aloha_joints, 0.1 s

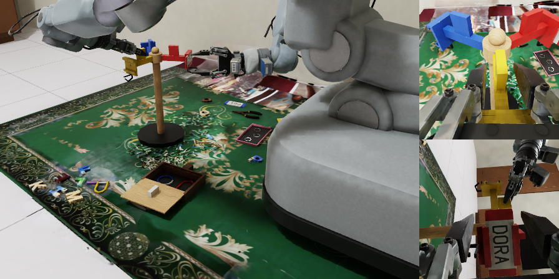R joints -4 55 -107 95 -6 -30 67, 404 12 297, 71 70 1, 0 -2 100, 56. L joints 10 -54 29 -48 -35 -12 80, 549 102 329, -7 -88 -47, -100 9 -1, 32. Camera -365 993 696, 51 -71 -48, -81 -58 -1
[0.166, -0.944, 0.513, -0.834, -0.605, -0.216, 1.401, 0.31, -0.070, 0.954, -1.872, 1.661, -0.100, -0.531, 1.164, 0.55]

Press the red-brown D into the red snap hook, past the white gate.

[0.166, -0.944, 0.513, -0.834, -0.605, -0.216, 1.401, 0.31, -0.186, 0.941, -1.813, 1.653, -0.027, -0.509, 1.257, 0.57]
